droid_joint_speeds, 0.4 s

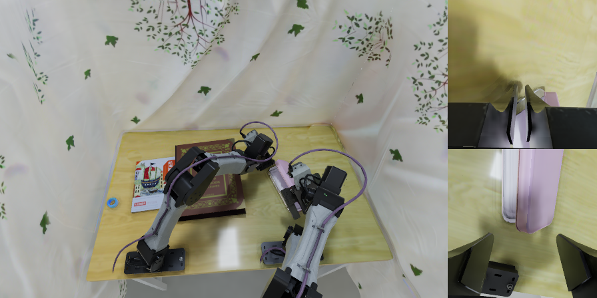R joints -34 38 31 -58 -21 -53, 142 -287 94, 53 6 -84, 35 -93 15, 86. L joints -50 130 85 2 -7 -64, 357 -220 21, 55 -48 -68, 8 -78 62, 10. Camera -169 -17 908, 56 -1 -83, -6 -100 -3

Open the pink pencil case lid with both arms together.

[0.29, 0.22, -0.14, 0.32, 0.11, 0.17, 0.22, 0.00, 0.00, 0.00, 0.00, 0.00, 0.00, 0.87]
